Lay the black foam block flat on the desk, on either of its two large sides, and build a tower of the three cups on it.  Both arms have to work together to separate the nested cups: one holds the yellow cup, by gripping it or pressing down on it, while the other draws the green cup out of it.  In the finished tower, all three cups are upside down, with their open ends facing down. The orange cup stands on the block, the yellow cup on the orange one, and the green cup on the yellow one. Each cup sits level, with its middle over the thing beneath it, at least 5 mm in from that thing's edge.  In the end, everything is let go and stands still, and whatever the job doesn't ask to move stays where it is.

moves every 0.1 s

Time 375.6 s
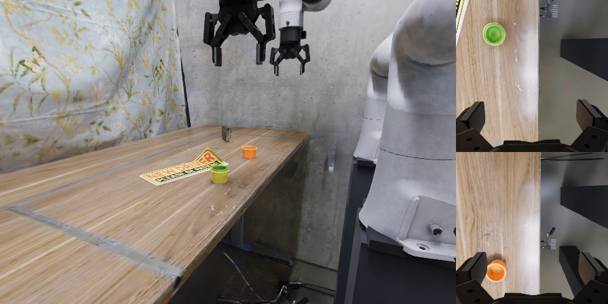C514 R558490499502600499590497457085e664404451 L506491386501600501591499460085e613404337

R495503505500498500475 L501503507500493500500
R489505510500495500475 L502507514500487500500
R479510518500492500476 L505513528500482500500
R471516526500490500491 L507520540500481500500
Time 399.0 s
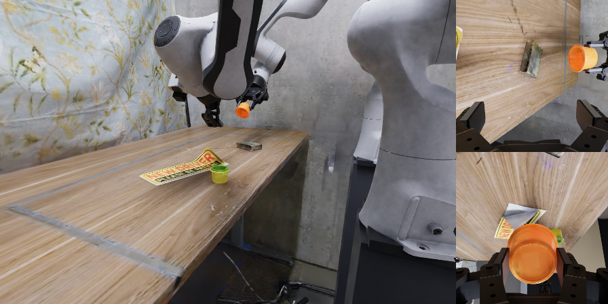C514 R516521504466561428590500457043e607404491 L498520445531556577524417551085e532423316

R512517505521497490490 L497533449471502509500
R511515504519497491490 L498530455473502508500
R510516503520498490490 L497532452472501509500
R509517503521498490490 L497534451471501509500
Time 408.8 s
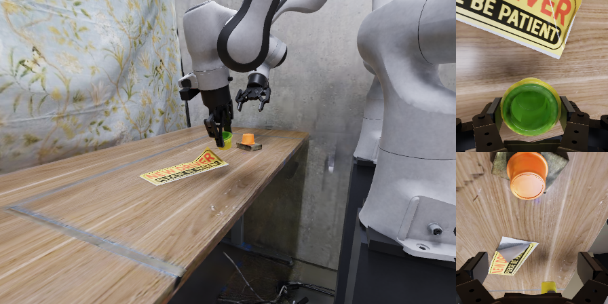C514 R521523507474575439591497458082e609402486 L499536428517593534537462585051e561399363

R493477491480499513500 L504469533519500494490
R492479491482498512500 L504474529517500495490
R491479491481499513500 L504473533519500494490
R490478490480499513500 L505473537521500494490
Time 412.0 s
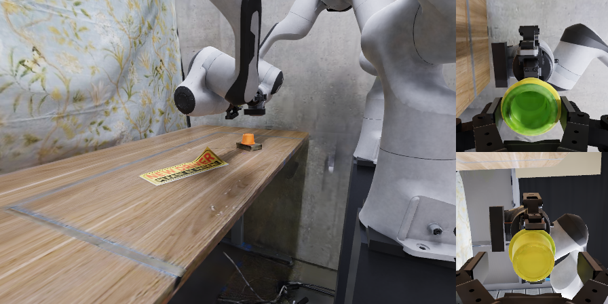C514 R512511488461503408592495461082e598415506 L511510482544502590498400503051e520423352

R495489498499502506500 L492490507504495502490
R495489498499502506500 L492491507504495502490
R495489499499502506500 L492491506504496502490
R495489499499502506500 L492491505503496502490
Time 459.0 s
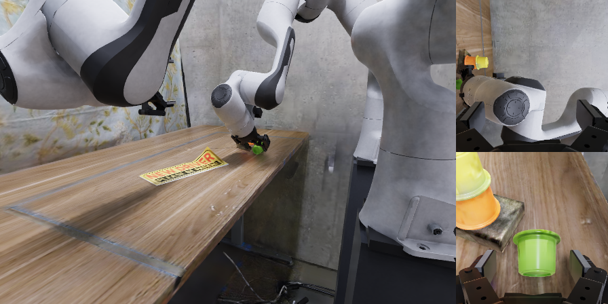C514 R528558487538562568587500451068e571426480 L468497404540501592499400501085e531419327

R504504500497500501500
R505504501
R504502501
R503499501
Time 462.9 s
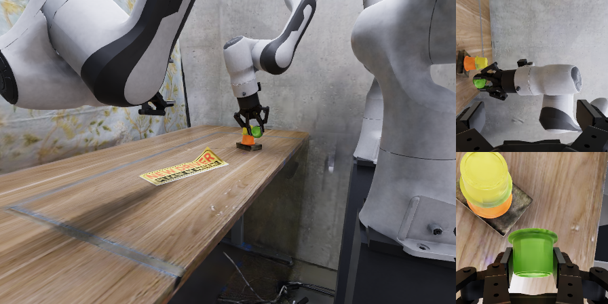C514 R527541488527592527595478479035e599405482 L468497404540500592499400501085e531419327

R499473503473489500490
R498474504473489500490
R497474504473489501490
R496475504473488501490
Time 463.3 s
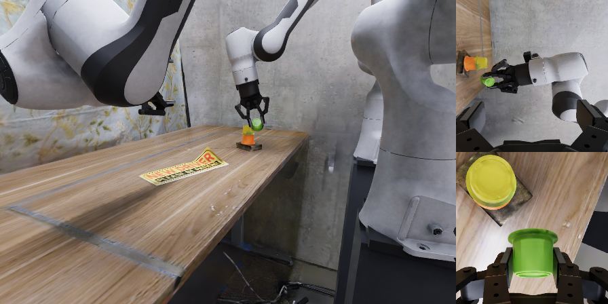C514 R528535491526596505597474496035e606401480 L468497404540500592499400501085e531419327

R495474505473488501490
R494473505472488500490
R492472504471489500490
R490472505470489500490
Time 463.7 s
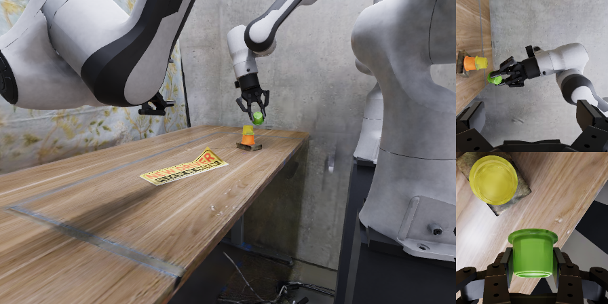C514 R530528495527595485596475513035e609401481 L468497404540500592499400501085e531419327

R488474505469489500490
R486476506467489500490
R484479506465489500490
R482482508464489501490
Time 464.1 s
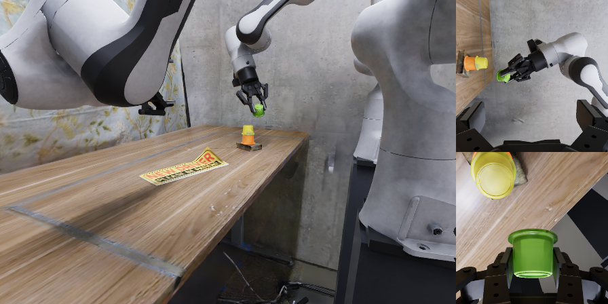C514 R530521499532589466593478530035e608403488 L468497404540500592499400501085e531419327

R481484510464489501490
R481486512464490501490
R481486513464490501490
R480492514466491501490
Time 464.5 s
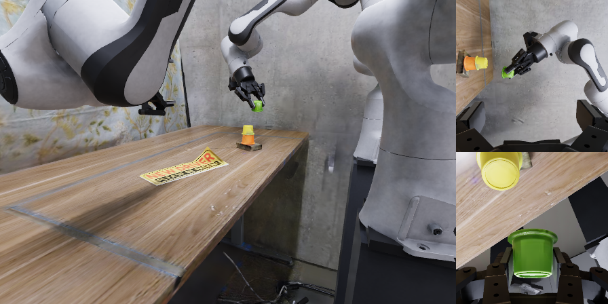C514 R530518504537576447589487544035e604411503 L468497404540500592499400501085e531419327

R479498514469492501490
R479509510477494502490
R480517506484496501490
R482520502490496501490
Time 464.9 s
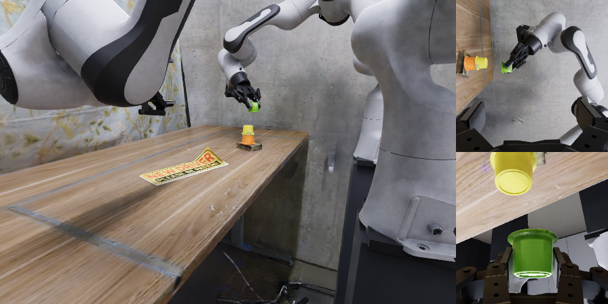C514 R526520508538565434588497548035e600421515 L468497404540500592499400501085e531419327

R486514499494496500490
R488511499495496500490
R489508500497497501490
R489508502497497501490
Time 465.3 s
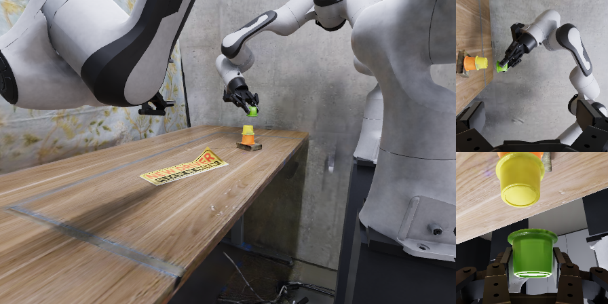C514 R525524508540563434587497549035e598424518 L468497404540500592499400501085e531419327

R490510502497497501490
R489510502497498501490
R489511501496498501490
R488513501496498501490
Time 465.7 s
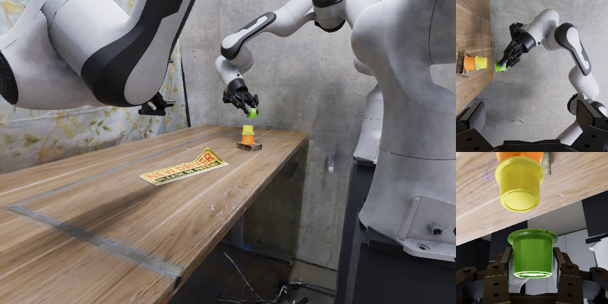C514 R525525508540563434587497550035e597425518 L468497404540500592499400501085e531419327

R488512501497498501490
R488510501497498501490
R489508501497498501490
R490506501497498501490
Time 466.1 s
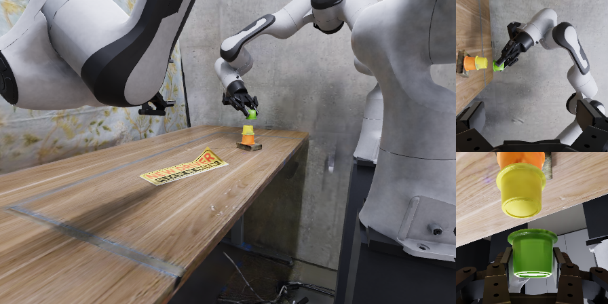C514 R524527508540563434587497550035e596427519 L468497404540500592499400501085e530419327

R490505501497498501490
R491504500497498501490
R491504500497498501490
R491504500497498501490
R491504500497498501490
R491504500497498501490
R492504500497498501490
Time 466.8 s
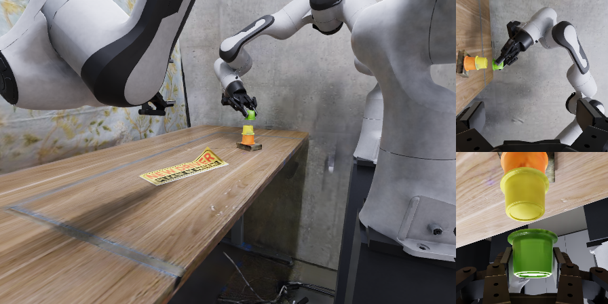C514 R523528508540563434586498550035e595428519 L468497404540500592499400501085e530419327

R494502499
R498500500
R501498500
R502497501
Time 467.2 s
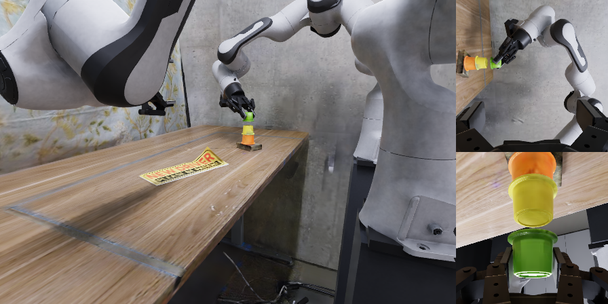C514 R521529508540562433586499551035e594429520 L468497404540500592499400501085e530419327

R502496501
R502496501
R502496500
R503496500
R503497500
R503497500
R503497500
R503497500
R503497500
R502497500
R501497500
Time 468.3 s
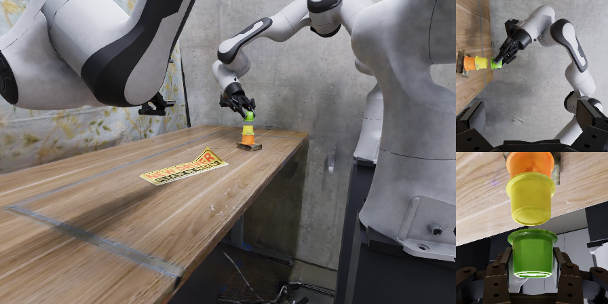C514 R522529508541562433586499551035e594430520 L468497404540500592499400501085e530419327

R500498500
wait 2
R500500500
R500502500
R499504500
R499506500
R499507500
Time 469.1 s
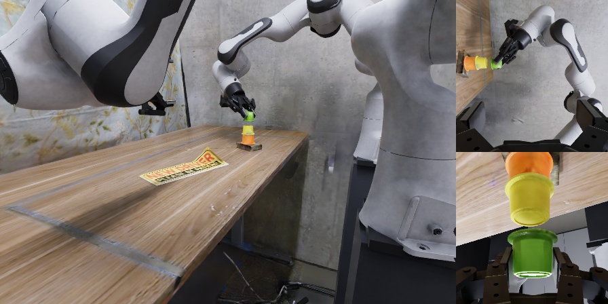C514 R522529508541562433586499552035e594430520 L468497404540500592499400501085e530419327

R498508500
R498508500
R497508501
R497508501
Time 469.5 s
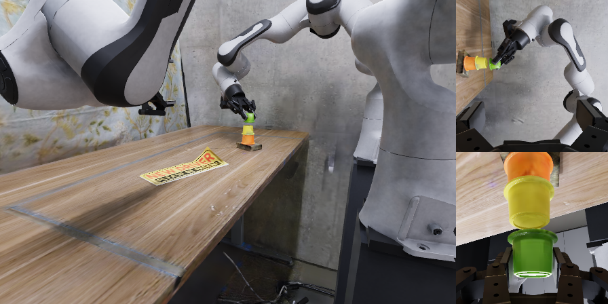C514 R522530508541561432586499552035e593431520 L468497404540500592499400501085e530419327

R497509501
R497509501
R497509501
R496509501
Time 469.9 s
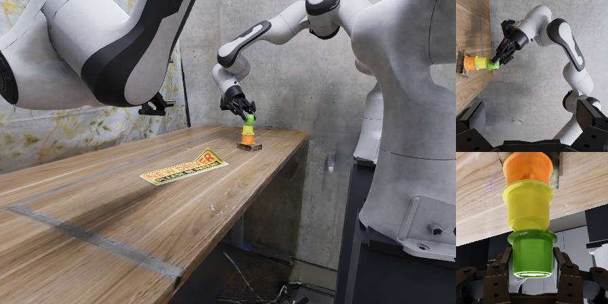C514 R523532508542560432586499552035e593431521 L468497404540500592499400501085e530419327

R496510501
R496510501
R496510501
R496510501
